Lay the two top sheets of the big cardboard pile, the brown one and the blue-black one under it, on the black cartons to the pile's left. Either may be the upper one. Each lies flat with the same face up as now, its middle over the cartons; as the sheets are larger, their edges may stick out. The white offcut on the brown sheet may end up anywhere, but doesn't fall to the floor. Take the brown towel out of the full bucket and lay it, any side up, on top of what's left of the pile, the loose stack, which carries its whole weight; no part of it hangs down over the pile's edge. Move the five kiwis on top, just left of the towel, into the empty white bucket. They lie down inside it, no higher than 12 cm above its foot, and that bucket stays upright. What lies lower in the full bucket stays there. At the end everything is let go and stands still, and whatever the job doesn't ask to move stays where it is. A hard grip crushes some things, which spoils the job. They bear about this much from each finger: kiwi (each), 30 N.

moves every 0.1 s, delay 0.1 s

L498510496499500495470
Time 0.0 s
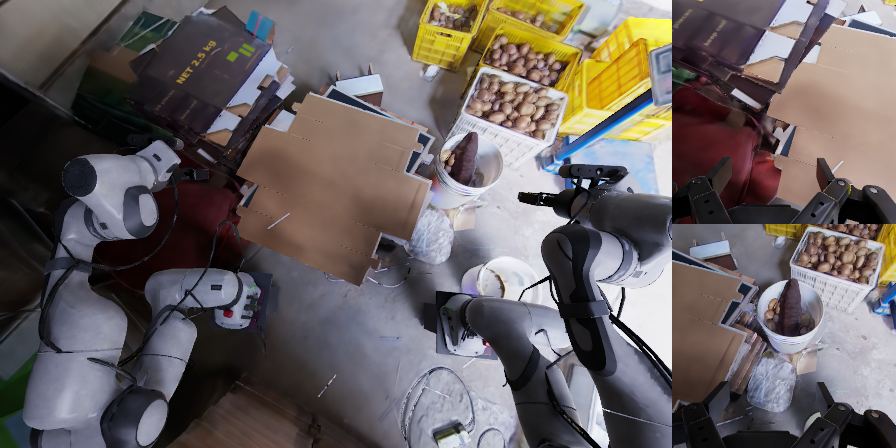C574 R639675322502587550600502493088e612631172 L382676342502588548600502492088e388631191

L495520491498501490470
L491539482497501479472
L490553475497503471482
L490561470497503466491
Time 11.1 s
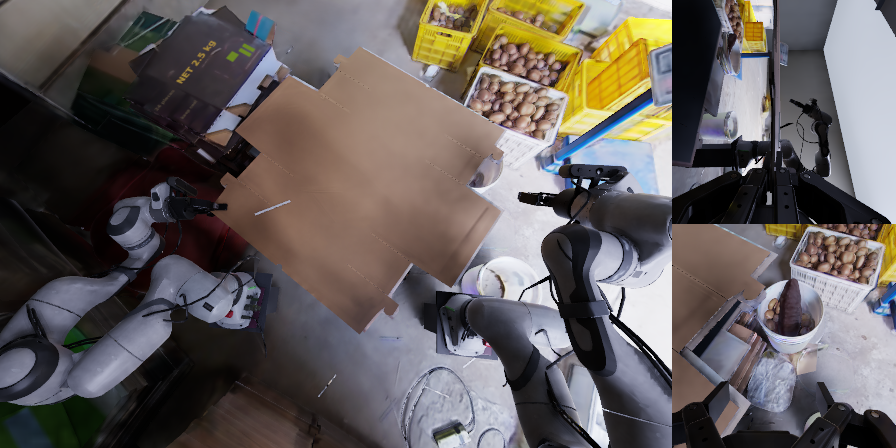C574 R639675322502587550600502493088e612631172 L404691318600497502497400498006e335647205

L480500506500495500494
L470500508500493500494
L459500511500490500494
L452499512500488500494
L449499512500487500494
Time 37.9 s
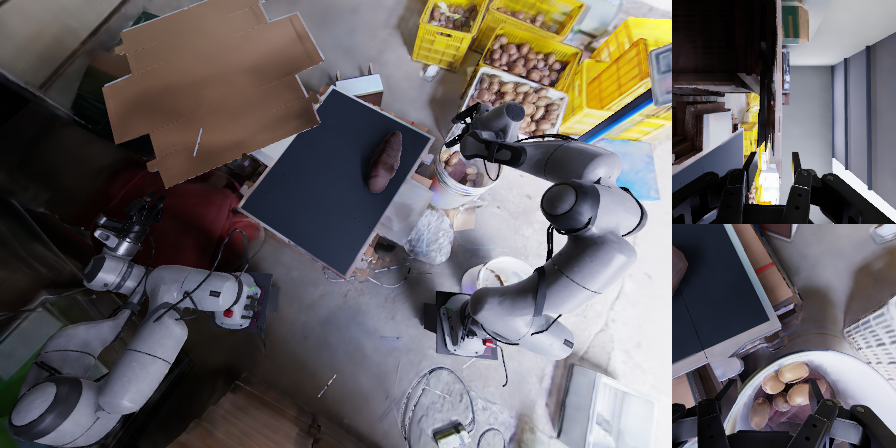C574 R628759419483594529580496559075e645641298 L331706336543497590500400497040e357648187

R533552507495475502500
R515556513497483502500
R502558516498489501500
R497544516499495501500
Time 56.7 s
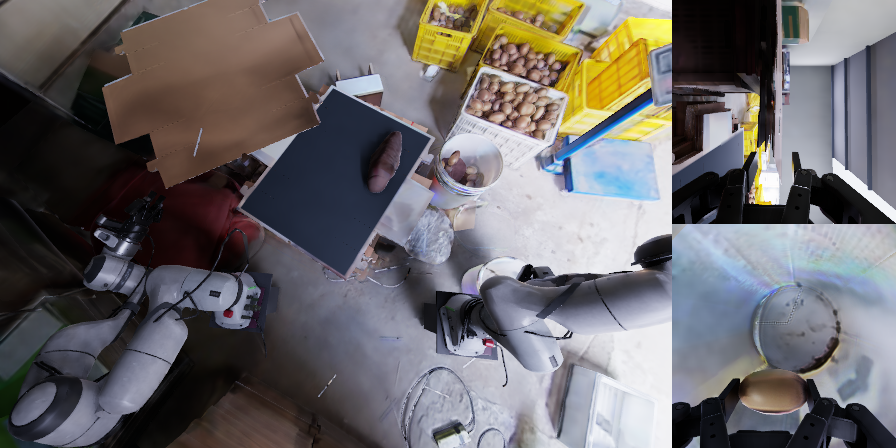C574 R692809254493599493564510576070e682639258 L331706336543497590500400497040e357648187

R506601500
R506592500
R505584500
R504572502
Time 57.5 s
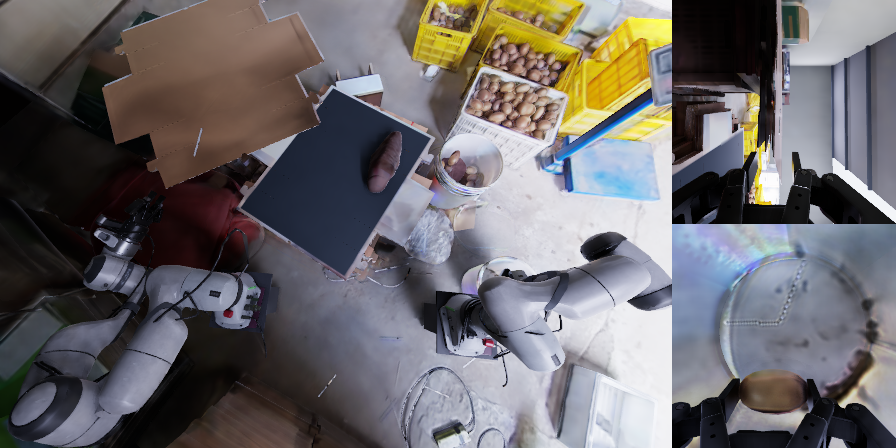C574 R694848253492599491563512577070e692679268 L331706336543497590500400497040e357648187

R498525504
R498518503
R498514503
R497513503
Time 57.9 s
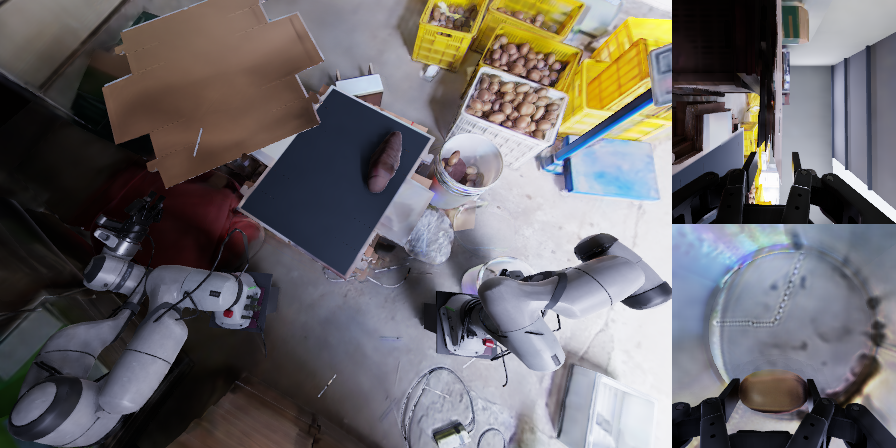C574 R694851253493599492563511577070e692683269 L331706336543497590500400497040e357648187

R496511503
R496509502
R498506501
hold
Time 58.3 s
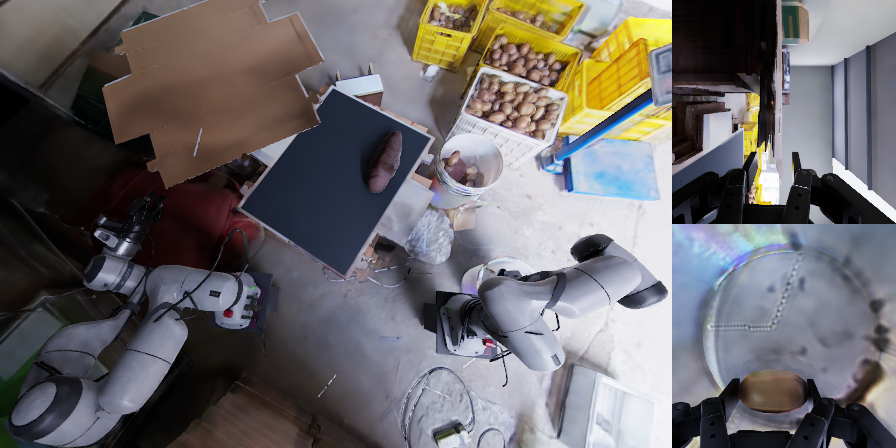C574 R693854254493599493563510577070e692686269 L331706336543497590500400497040e357648187

hold
R502497500
R501497499
R500497499
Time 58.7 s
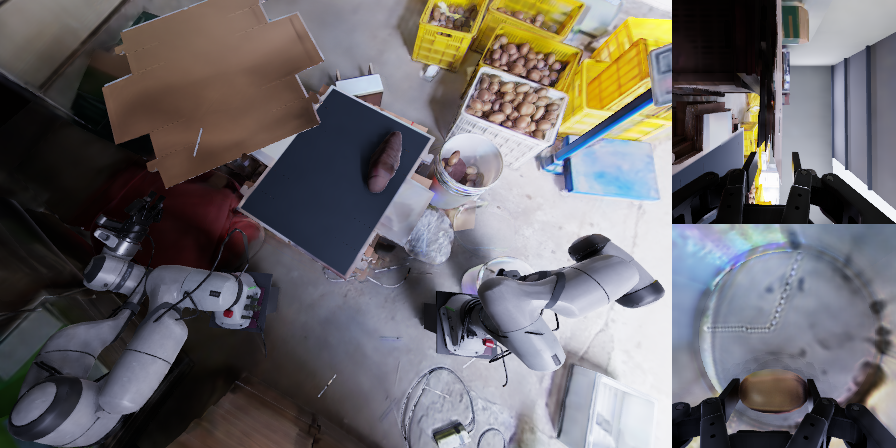C574 R694855254493599493563510577070e692687269 L331706336543497590500400497040e357648187

R500497498
R500497498
R500497498
R500497498
R500497499
R500497499
R499497499499500500508
R499497499499500500508
R498498499499500500507
R498498500
hold
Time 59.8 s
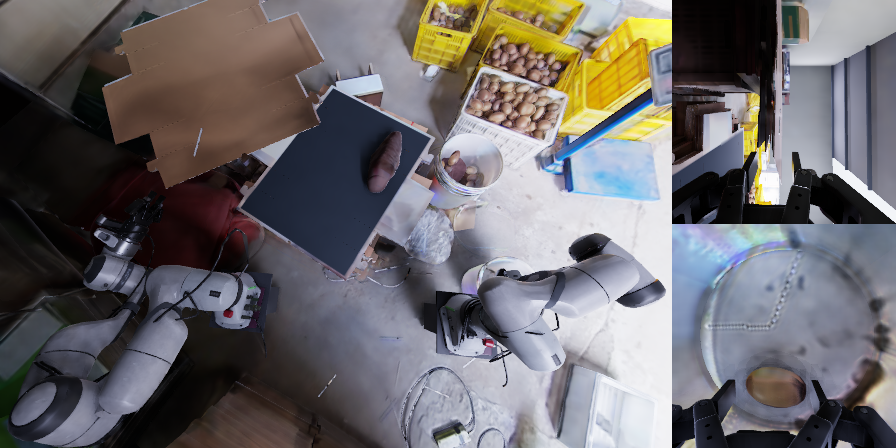C574 R694854254493599492563510577078e691686270 L331706336543497590500400497040e357648187

hold
hold
hold
hold
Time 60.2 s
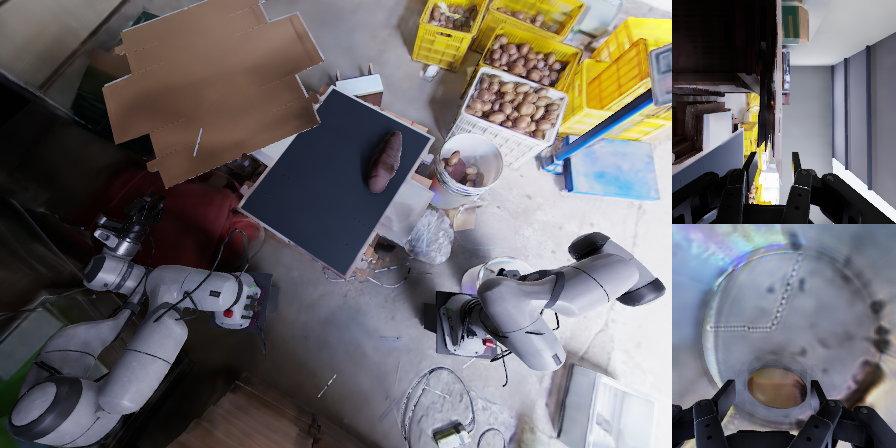C574 R693854254493599492563511577078e691685271 L331706336543497590500400497040e357648187

hold
R500493500
R500485500
R500462500
R500442500
R499420501
R498406502
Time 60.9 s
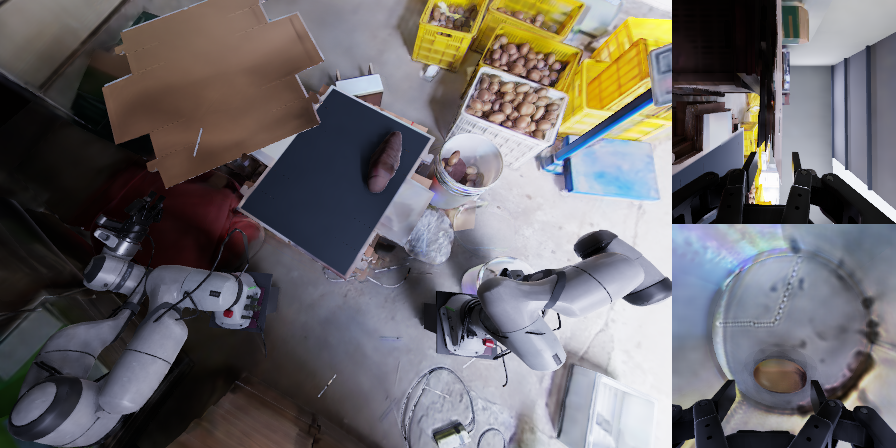C574 R694846254494599491564510576078e690678270 L331706336543497590500400497040e357648187

R495398501
R493394499
R493393499500502503500
R494393498500505503500
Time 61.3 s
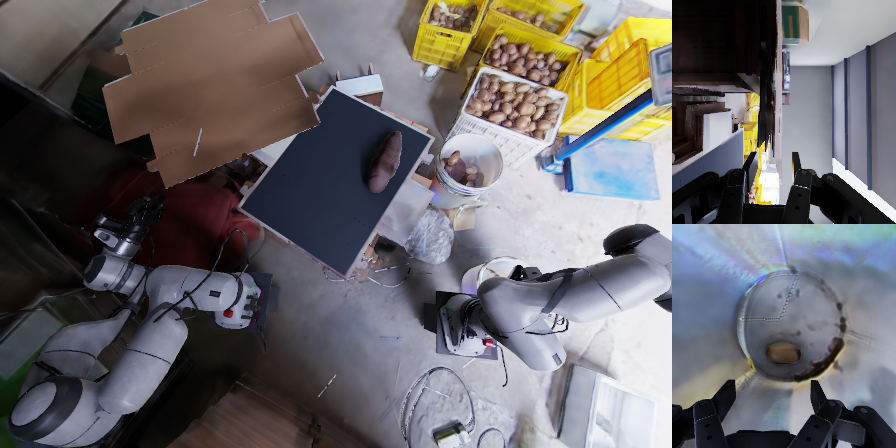C574 R695821255495599492564510576078e685652265 L331706336543497590500400497040e357648187

R493394506501509502466
R493395512501511501466
R488408529501512501469
R482423544500513502479
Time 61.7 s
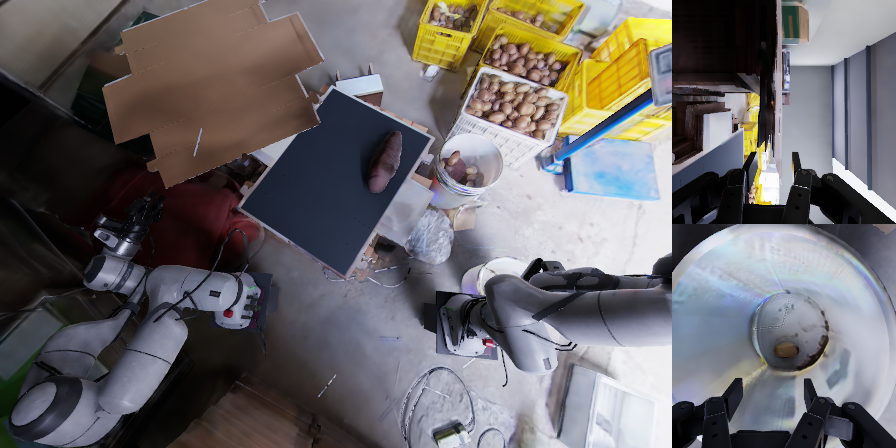C574 R693794260491599495573511568061e672624246 L331706336543497590500400497040e357648187

R476445560499513502487
R474462571499513502500
R475474577499515502500
R478480581500517502500
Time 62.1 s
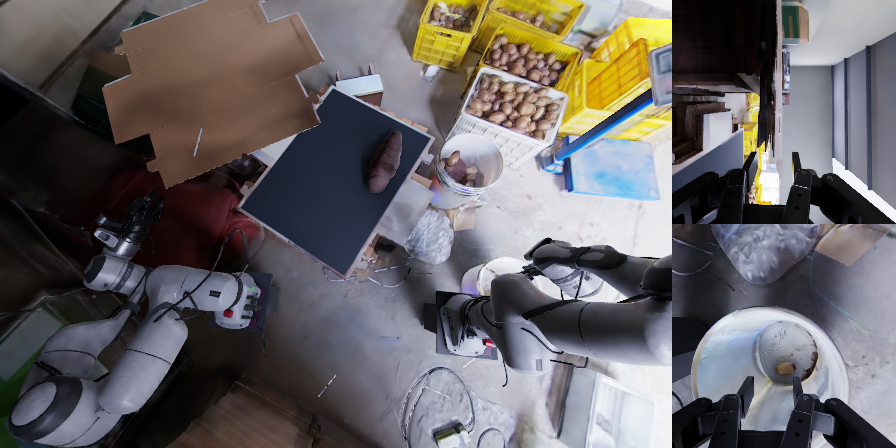C574 R685777278488599497582512556044e654611244 L331706336543497590500400497040e357648187

R481482585500517502500
R484482589501517502500
R485482592501518502500
R485483594501518503500
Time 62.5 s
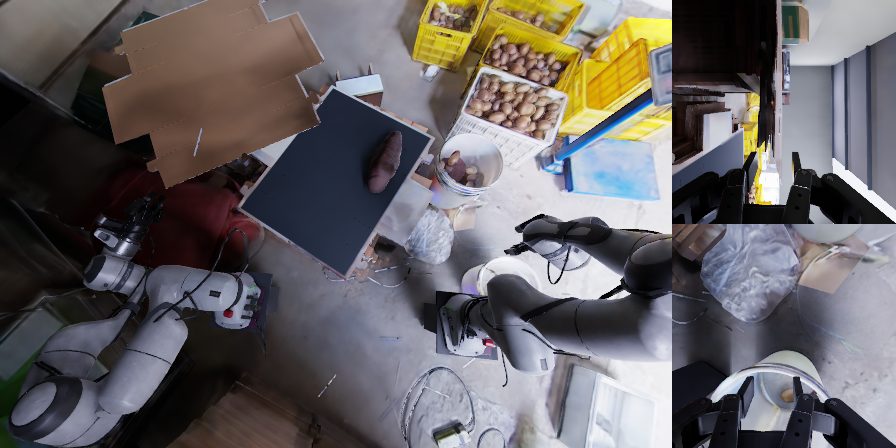C574 R676772301486599499590513541044e649610251 L331706336543497590500400497040e357648187

R483485596501518504500
R482486598501518505500
R482487599502519505500
R482488599502519505500
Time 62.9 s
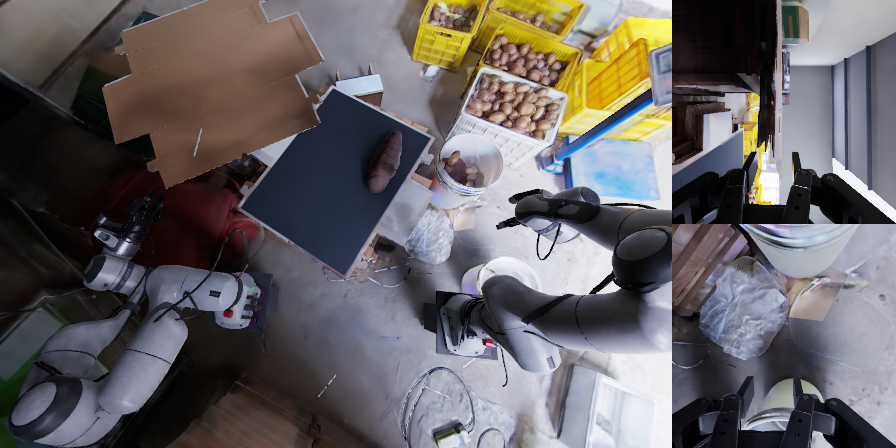C574 R668767327486599502596513525044e648612258 L331706336543497590500400497040e357648187

R482490598501519505500
R484492597501519505500
R485495596501520505500
R487498595501521505500
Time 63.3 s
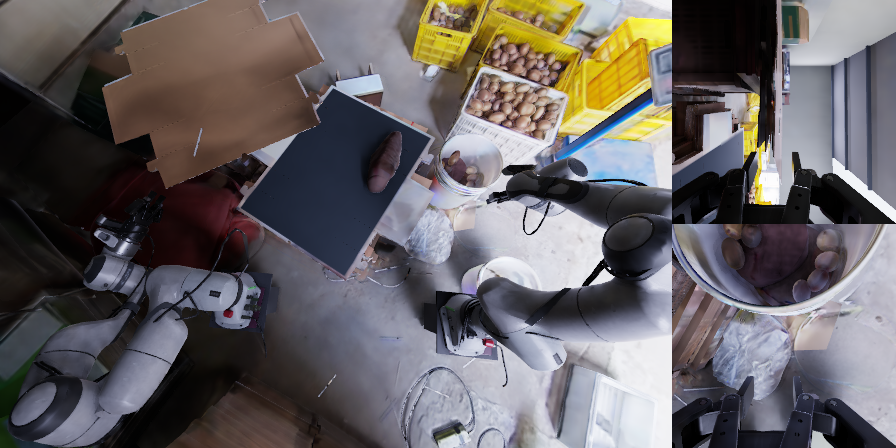C574 R659762356484598508599515505044e649617269 L331706336543497590500400497040e357648187

R488501594500521505500
R488504593500521505500
R489507593500521505500
R490510592500522505500
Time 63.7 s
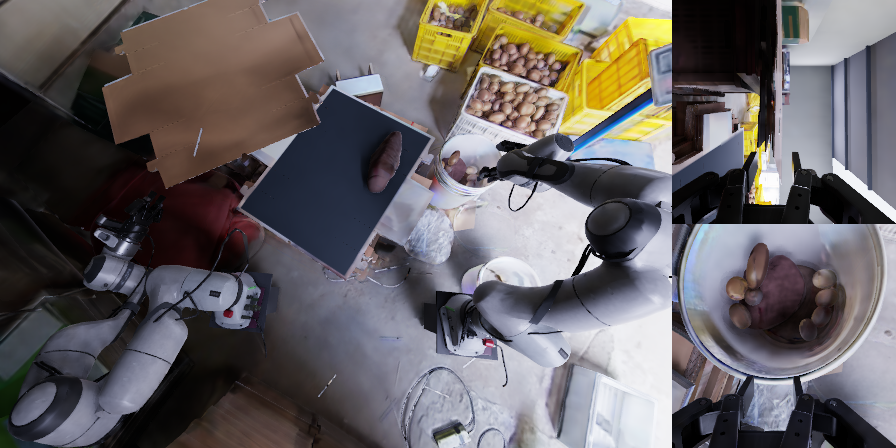C574 R652761377483598512597518487044e649623279 L331706336543497590500400497040e357648187

R492513590500522505500
R493515589500522504500
R494525580500519504500
R495533572500516503500
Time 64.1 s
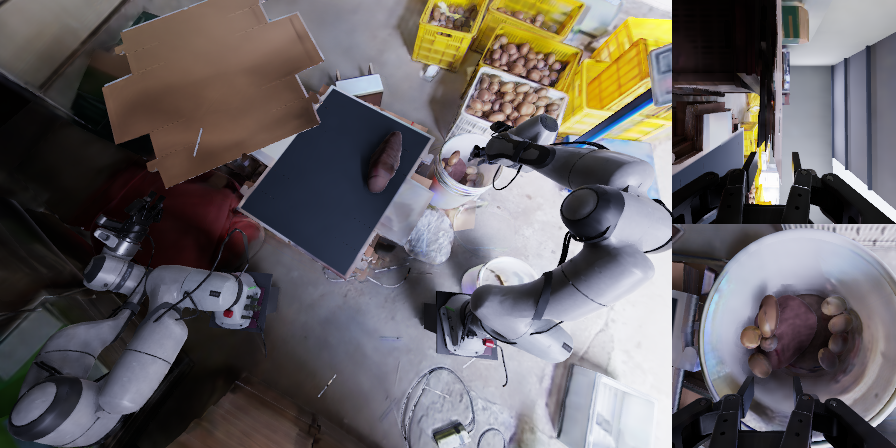C574 R645763403483597518591522465044e646635292 L331706336543497590500400497040e357648187

R498543555499511503500
R501548543499508502500
R507538529499505501500
R511524521500503501500
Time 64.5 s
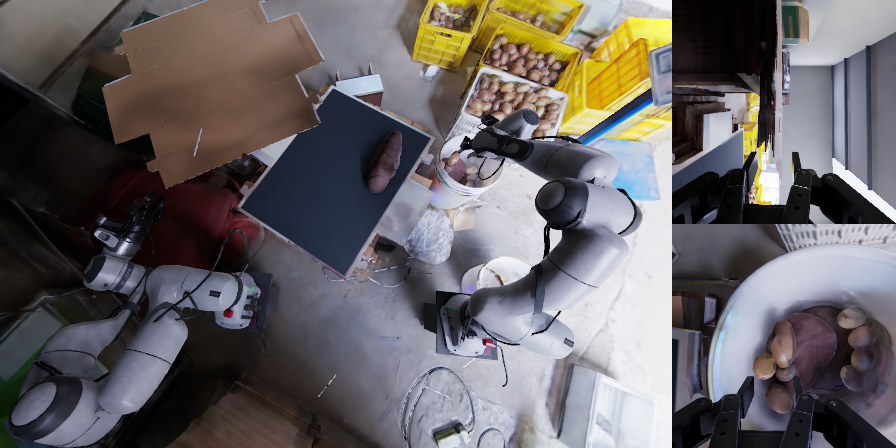C574 R640774414482597518587524457044e644646301 L331706336543497590500400497040e357648187

R513511516
R514503514
R513501511
R512502509
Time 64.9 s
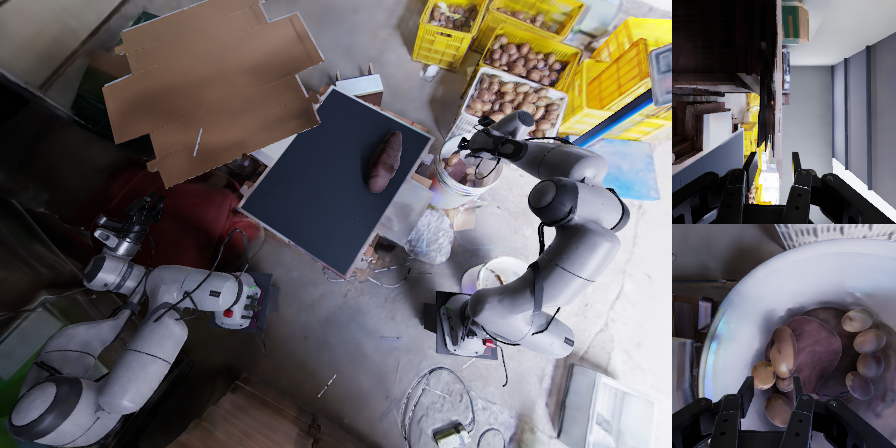C574 R641776416482597519587525456044e644650303 L331706336543497590500400497040e357648187

R510504507
R507504505
R503503503
hold
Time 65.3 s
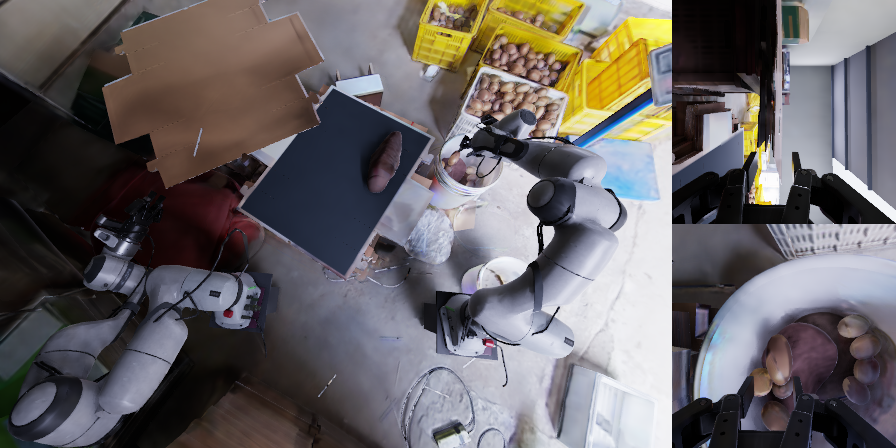C574 R643777417483597519586524455044e645652304 L331706336543497590500400497040e357648187

hold
R499498499
R499498499
R499498499
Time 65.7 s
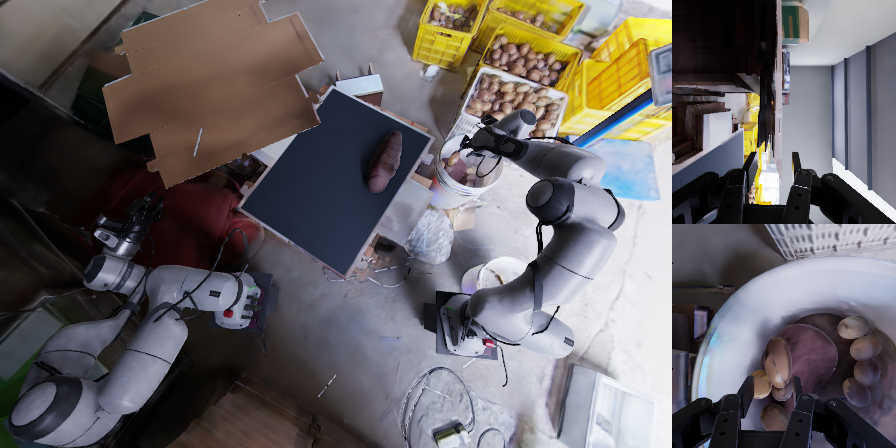C574 R644777418482597519586525455044e645653304 L331706336543497590500400497040e357648187

R499498498
R499498498
R499498498
R499498498
R499498498
R498505499
R498512500
R496523503
R495534505
R496538508
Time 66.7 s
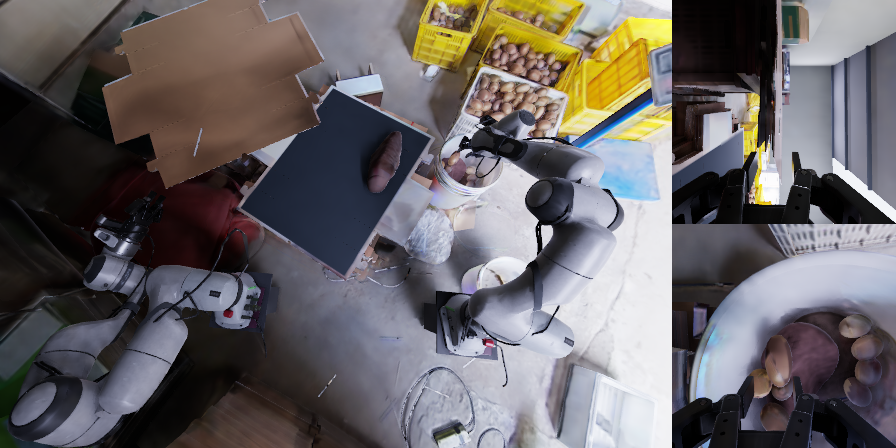C574 R642780417482597518586525456044e645655305 L331706336543497590500400497040e357648187

R498538512
R501532514
R502527515503500498500
R503520515503500498500
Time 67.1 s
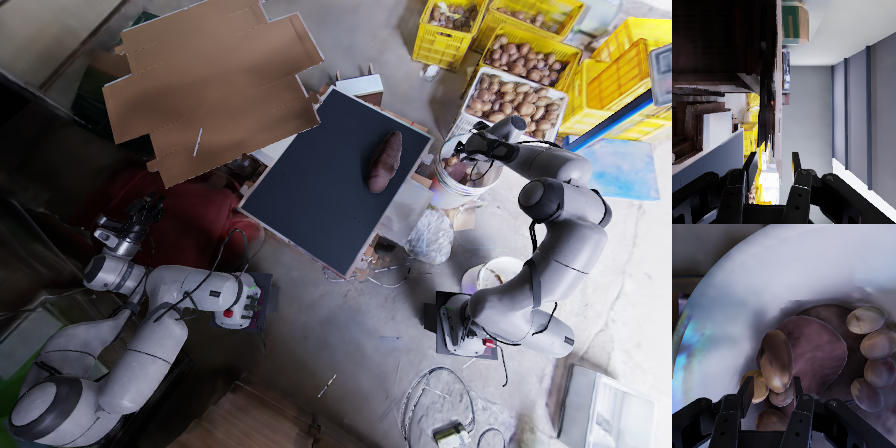C574 R640788417480597516586525456044e644660307 L331706336543497590500400497040e357648187

R504516514503500498500
R505512512503501498500
R505509510503501498500
R506508509503501497500
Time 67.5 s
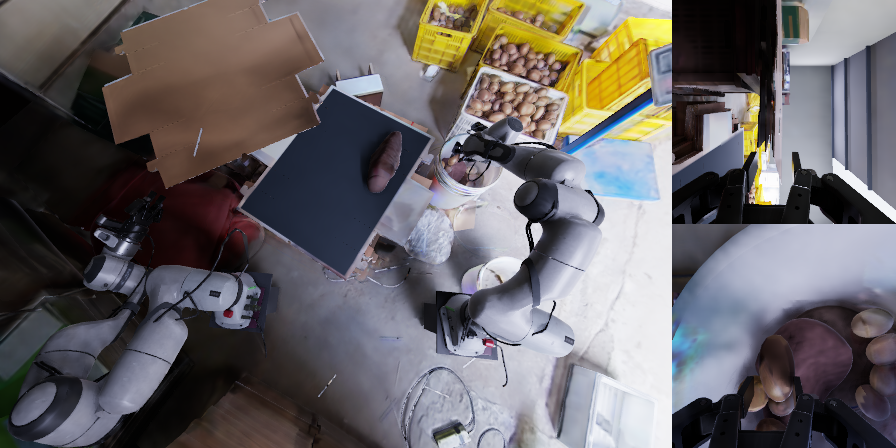C574 R640791418480597516586525456044e644663308 L331706336543497590500400497040e357648187

R505507508503501497500
R505507508503501497500
R505507508502501498500
R504506507
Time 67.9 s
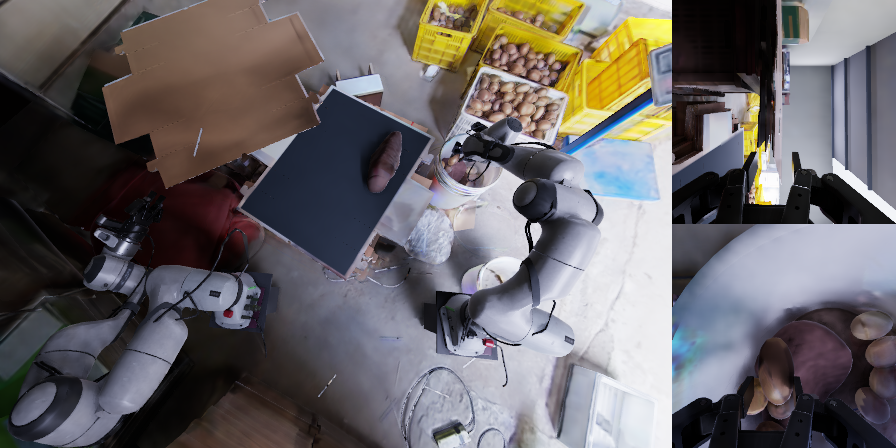C574 R640792419481597517587525456044e644664309 L331706336543497590500400497040e357648187

R503505505
R502503504
R501501502
hold
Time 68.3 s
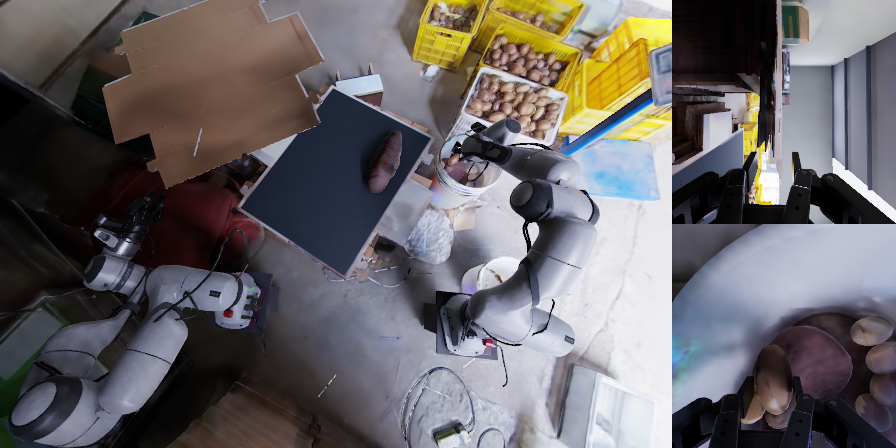C574 R641793421482597519587524456044e643666309 L331706336543497590500400497040e357648187

hold
hold
R500499498
R500499498
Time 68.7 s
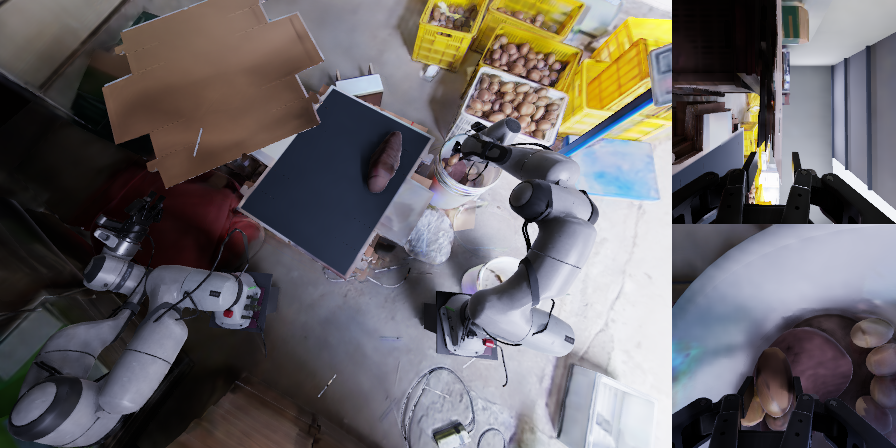C574 R641793421482597519586524456044e643666309 L331706336543497590500400497040e357648187

R500499498
R500499498
R500499498
R500499498
R500499498500500500493
R500499498500500500493
R500499498
R500499498
R499499498
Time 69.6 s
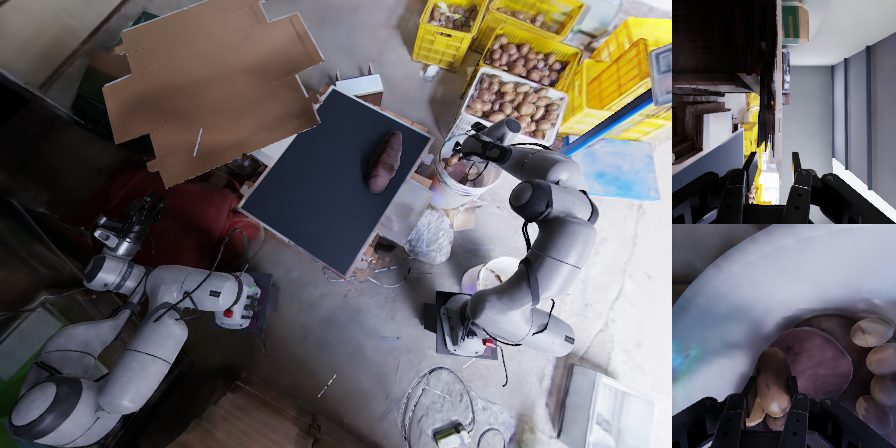C574 R641793421482597519586524456037e643666309 L331706336543497590500400497040e357648187

R499499498
R499499498
R499499498
R499499498
R500499498
R499501499
R499504500
R499506501
R498508501
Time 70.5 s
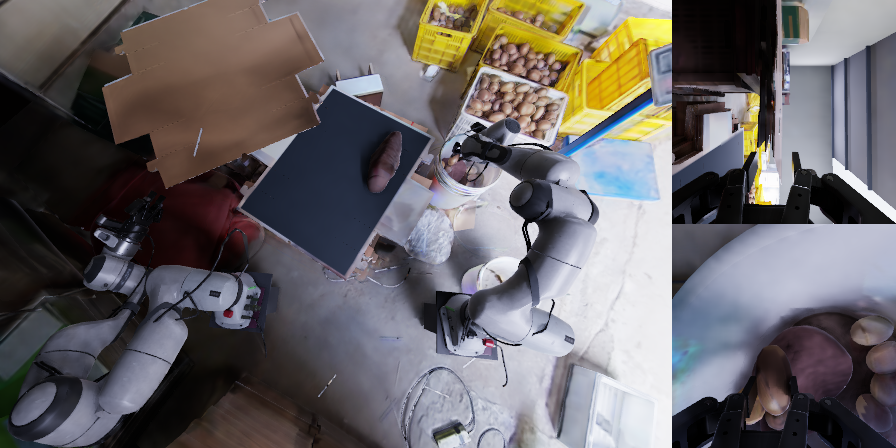C574 R641794420482597519586524456037e643666309 L331706336543497590500400497040e357648187

R498511502
R497513502
R498513502
R498512502
R499511503
R500511503
R500510503
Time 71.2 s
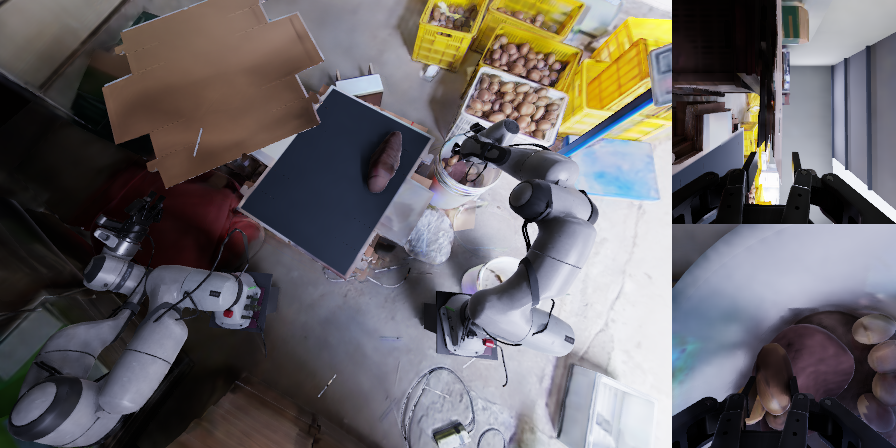C574 R640794420482597519586524456037e643665309 L331706336543497590500400497040e357648187

R500510503
R500510503
R500509503
R500509503
R500509503
R500509503
R500509503
R500509503
R500509503
R500509503
R500509503
R502500502
R504491501
R506480499
R508469497
R510456494
R511446490
R507454488
R502466487
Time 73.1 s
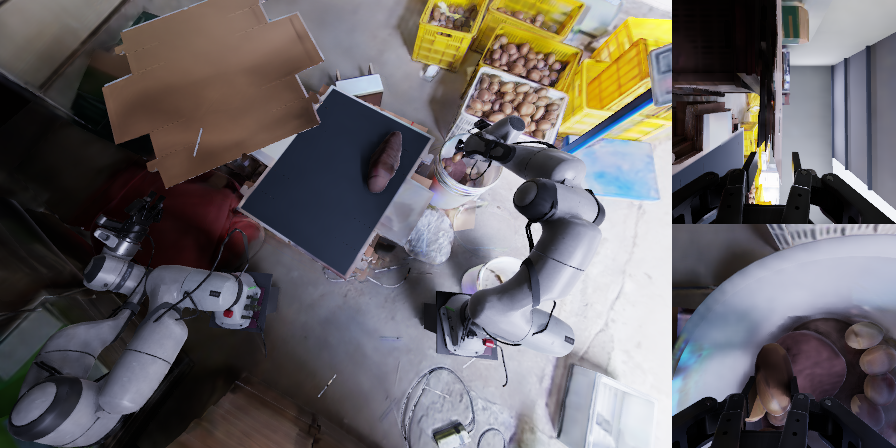C574 R643787421484596521586524456037e644662308 L331706336543497590500400497040e357648187

R497479486497499502500
R495487487497499502500
R495489489497499502500
R496488491498499502500
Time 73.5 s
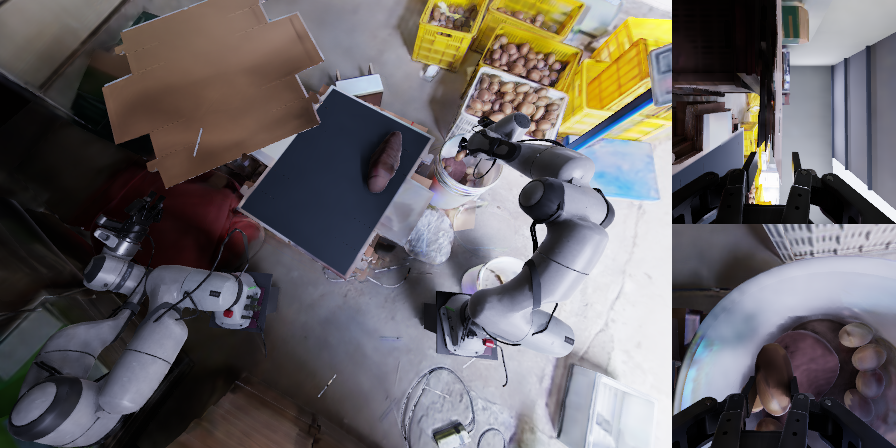C574 R644783420484597520587523456037e644657306 L331706336543497590500400497040e357648187

R497487494
R498489496
R499493497
R499498499
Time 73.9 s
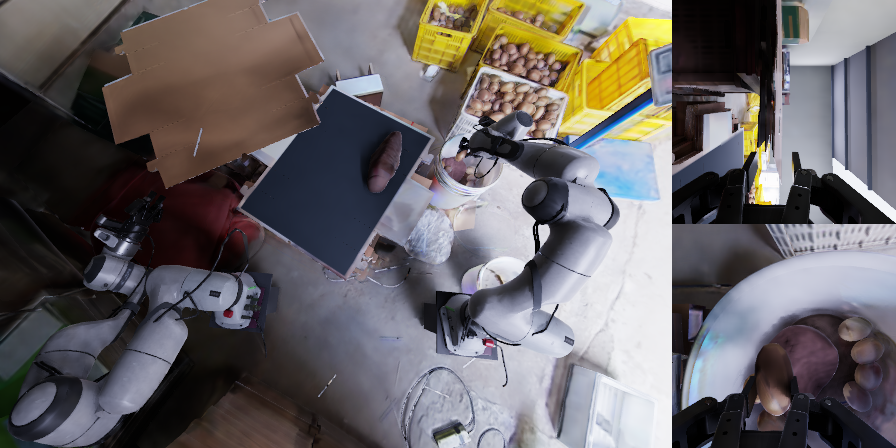C574 R644780418483597519586524456037e644655305 L331706336543497590500400497040e357648187

hold
R500504501
R500503502
R501502503
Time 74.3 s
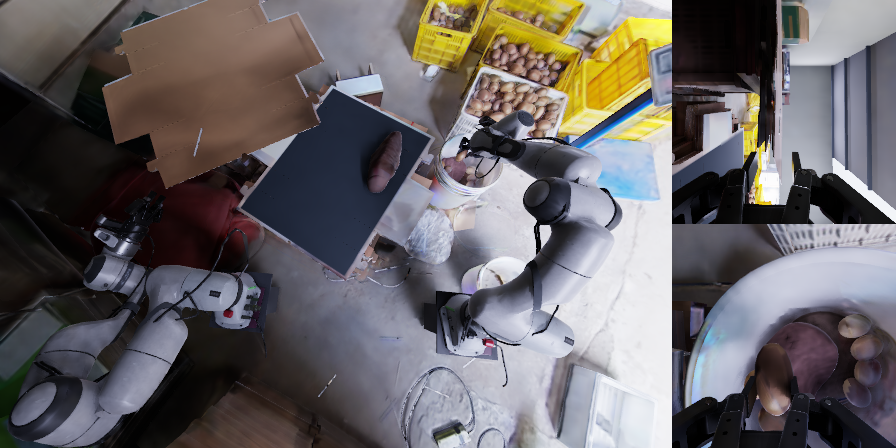C574 R643780417482597518587524456037e644654305 L331706336543497590500400497040e357648187

R501502504
R501502504
R501502504
R501502504
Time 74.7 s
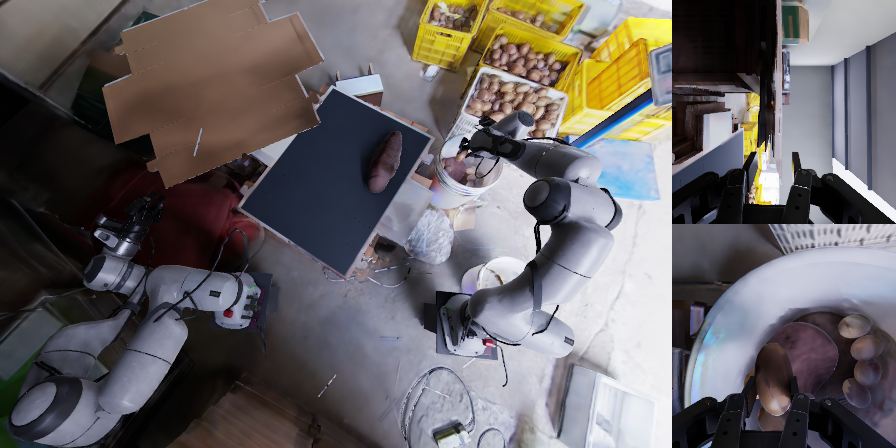C574 R644780417482597518587524456037e644653305 L331706336543497590500400497040e357648187

R501502504
R502496502
R503489501
R505477494
R507465487500500500500
R510455464498500500500
R511450440496500500500
R512455417494499500500
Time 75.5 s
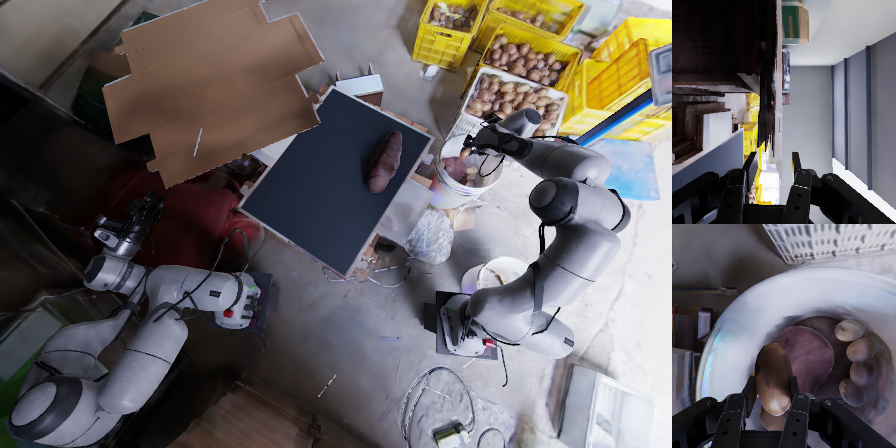C574 R647771415482596520586526456037e646646300 L331706336543497590500400497040e357648187

R512462401493499500500
R512472392492499500500
R512479388492499500500
R512483388493500499500
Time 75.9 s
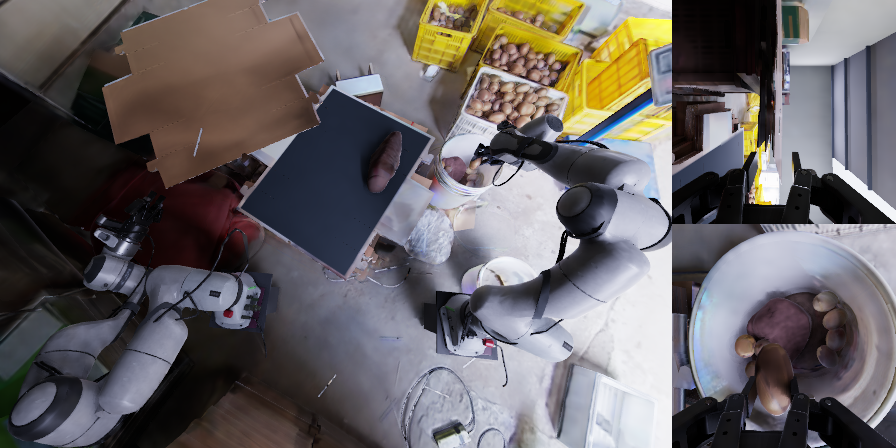C574 R652763392480597514586525456037e647631288 L331706336543497590500400497040e357648187

R512485390494500499500
R513486392495500498500
R513488394496500498500
R514490396497500497500
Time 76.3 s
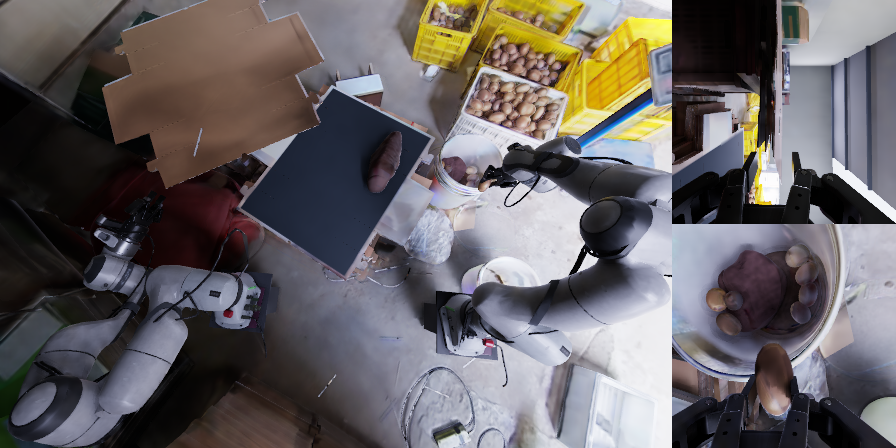C574 R656762367478597508586524455037e646620276 L331706336543497590500400497040e357648187

R514493397497500497500
R515496399497500497500
R515498400497500497500
R516501401498500497500
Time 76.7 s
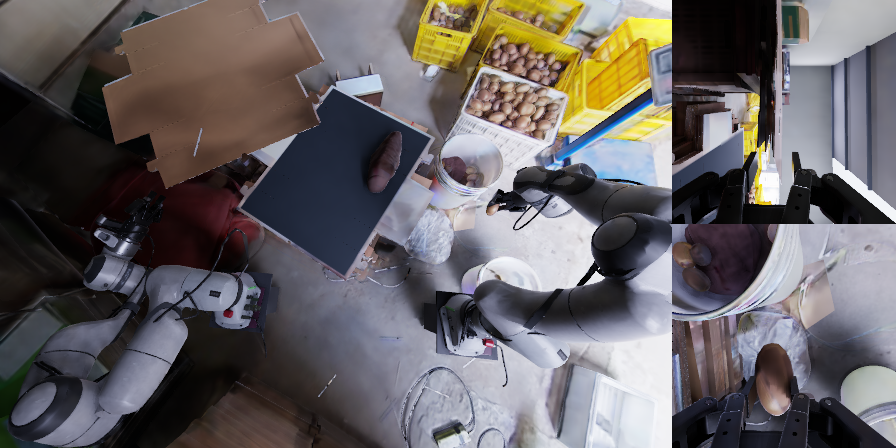C574 R661762340476597504586523455037e642612264 L331706336543497590500400497040e357648187

R517504402498501496500
R517506402498501496500
R517508403498501496500
R517509405498500497500
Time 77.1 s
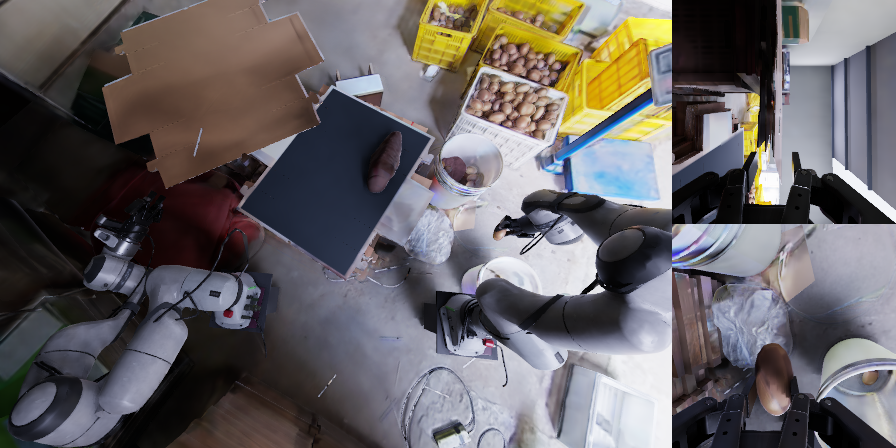C574 R666766313476597501586522455037e639608256 L331706336543497590500400497040e357648187

R517510406498500497500
R517511407498500497500
R516511408497500497500
R515514411497500497500
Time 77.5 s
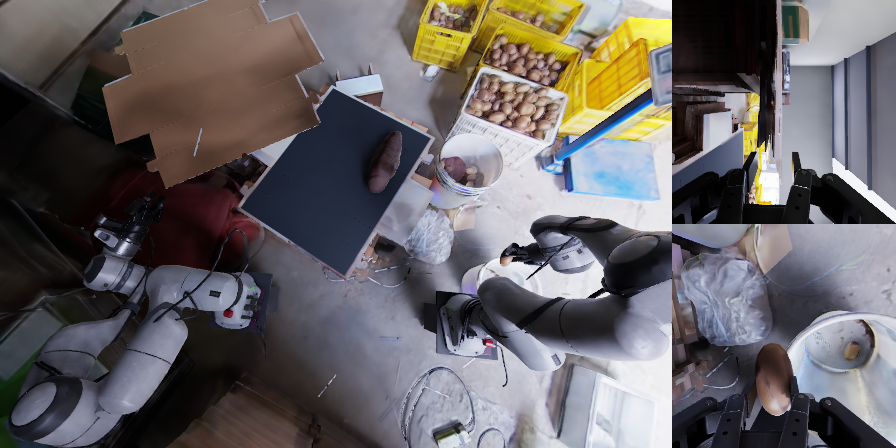C574 R671771286476597499586521454037e640607250 L331706336543497590500400497040e357648187

R514517415497499497500
R511528431498499497500
R508539446498499498500
R504542468
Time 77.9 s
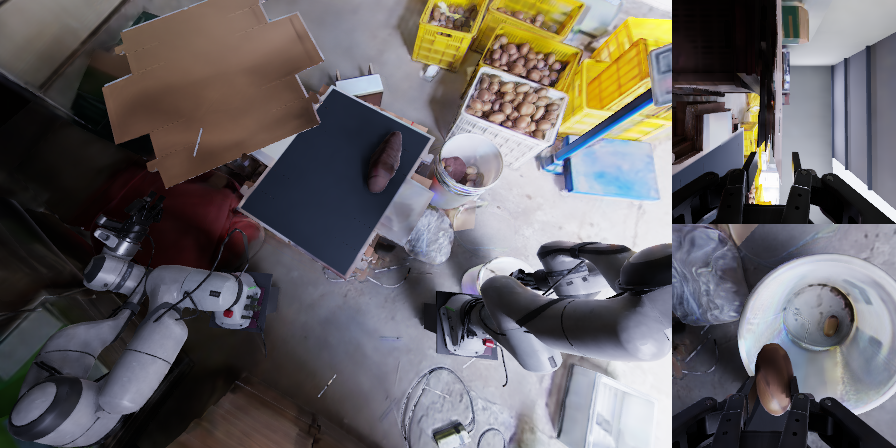C574 R676776263477597498586519453037e645608246 L331706336543497590500400497040e357648187

R501541483
R501529493
R504517498
R505508500
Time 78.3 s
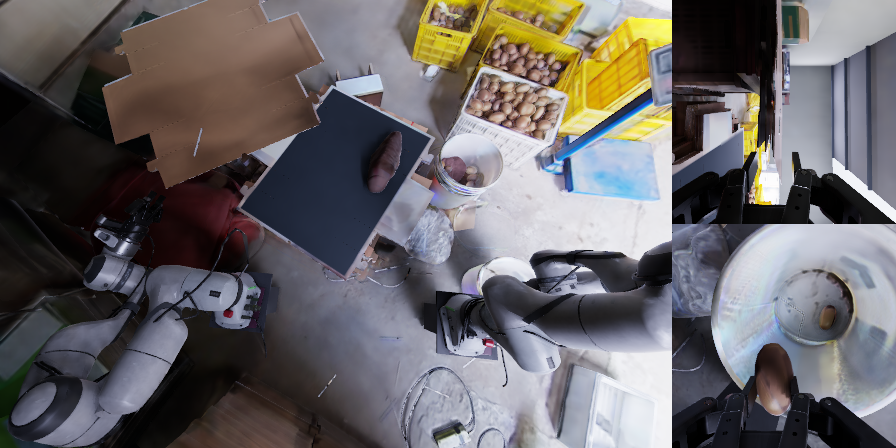C574 R675787256477597496586519453037e658614249 L331706336543497590500400497040e357648187

R506502501
R505499500
R504499500
R503499500
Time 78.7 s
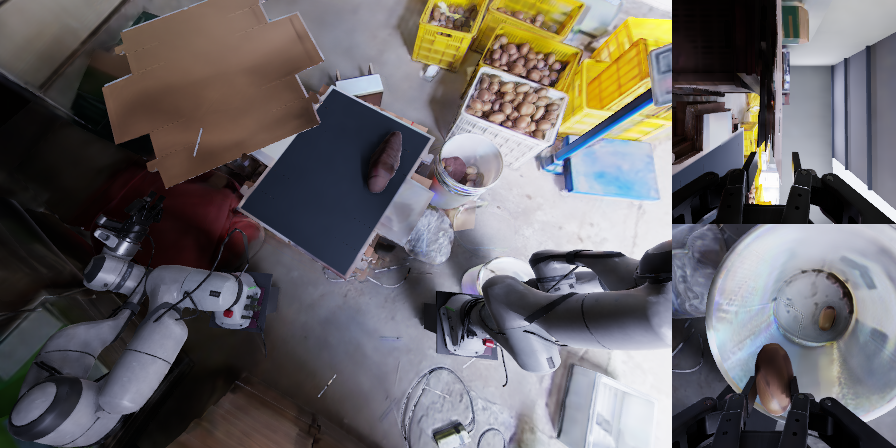C574 R676788257477597496587518453037e660615250 L331706336543497590500400497040e357648187

hold
hold
hold
hold
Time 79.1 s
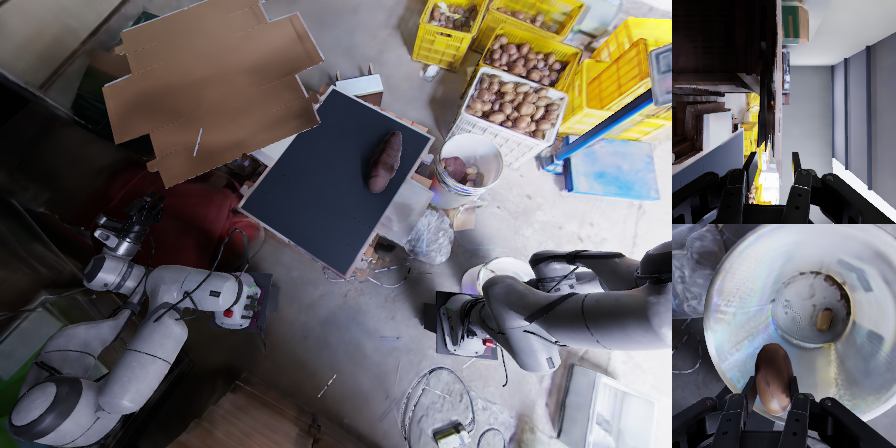C574 R677788257478597496587518454037e660615249 L331706336543497590500400497040e357648187

hold
hold
hold
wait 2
R496507496501501502500
